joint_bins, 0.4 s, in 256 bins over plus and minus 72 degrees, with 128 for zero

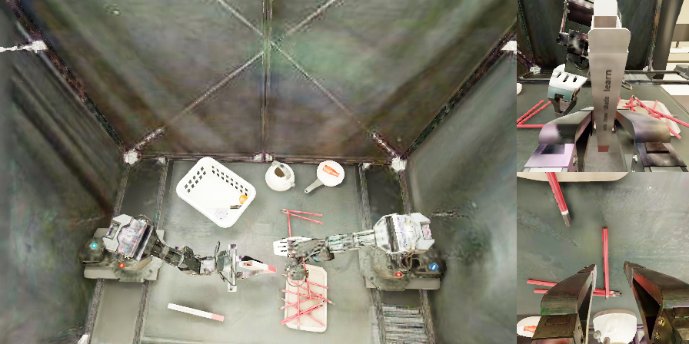R joints 1 10 28 -20 52 -81, 54 -115 54, 28 2 -96, -9 100 0, 28. L joints -15 17 52 -18 -67 7, -50 3 141, 5 -100 -6, -100 -5 -1, 16. Camera -224 2 1234, 44 1 -90, 3 -100 0

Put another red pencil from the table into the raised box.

128 130 130 128 125 129 134 128 128 128 128 128 128 1
